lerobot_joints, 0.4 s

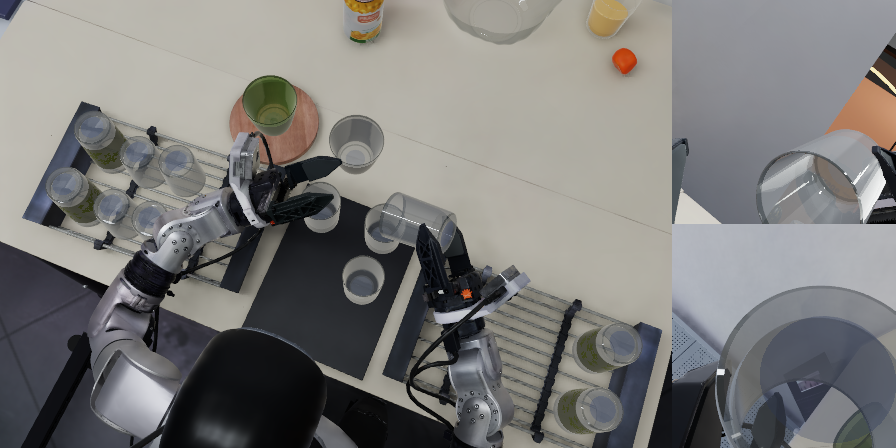R joints -8 -27 -7 -31 90 27 7, 307 -90 231, 74 60 31, 59 -37 -72, 53. L joints -22 35 -4 -12 -86 26 -32, 315 53 236, 47 -78 41, -79 -16 58, 77. Camera 41 -69 1020, 27 11 -95, 38 -93 0
{"right_j1.pos": -8.0, "right_j2.pos": -27.2, "right_j3.pos": -7.3, "right_j4.pos": -31.0, "right_j5.pos": 89.8, "right_j6.pos": 27.3, "right_j7.pos": 6.7, "right_grip.pos": 64, "left_j1.pos": -22.0, "left_j2.pos": 34.8, "left_j3.pos": -3.5, "left_j4.pos": -11.6, "left_j5.pos": -86.1, "left_j6.pos": 25.9, "left_j7.pos": -31.7, "left_grip.pos": 93}

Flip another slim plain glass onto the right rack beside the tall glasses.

{"right_j1.pos": 4.5, "right_j2.pos": -39.9, "right_j3.pos": -20.0, "right_j4.pos": -32.9, "right_j5.pos": 90.8, "right_j6.pos": 32.0, "right_j7.pos": 7.1, "right_grip.pos": 15, "left_j1.pos": -23.2, "left_j2.pos": 43.8, "left_j3.pos": -4.7, "left_j4.pos": -7.2, "left_j5.pos": -76.0, "left_j6.pos": 27.9, "left_j7.pos": -36.5, "left_grip.pos": 93}
